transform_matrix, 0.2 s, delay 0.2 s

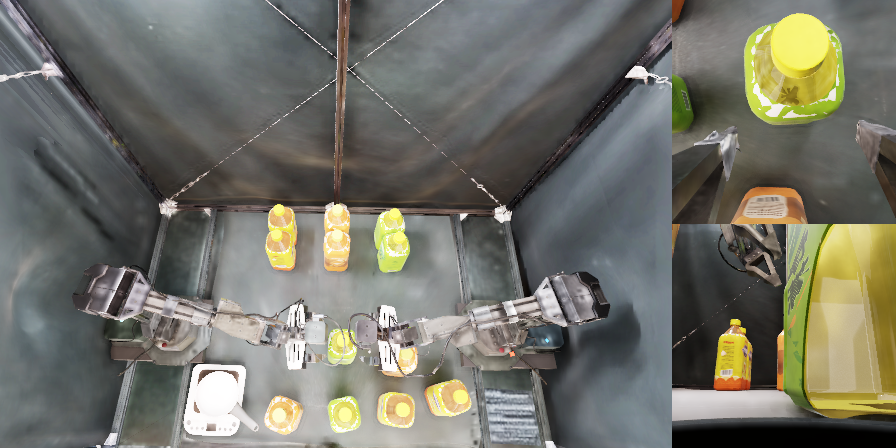R -52 -74 200, 1 57 -82, 100 -3 -1, 68. L -49 30 196, 2 -67 -74, 100 1 1, 69. Camera -214 13 1251, 43 -1 -90, 1 -100 2
right matrix: 0.034 0.999 0.009 -0.052 0.818 -0.033 0.574 -0.074 0.574 -0.012 -0.819 0.200; gripper: 0.068
left matrix: -0.003 1.000 0.016 -0.049 0.739 0.013 -0.673 0.030 -0.674 0.010 -0.739 0.196; gripper: 0.069

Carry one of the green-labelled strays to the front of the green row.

right matrix: 0.031 0.999 0.016 -0.050 0.827 -0.035 0.561 -0.068 0.561 -0.005 -0.828 0.133
left matrix: -0.009 1.000 0.018 -0.048 0.749 0.019 -0.663 0.027 -0.663 0.007 -0.749 0.138
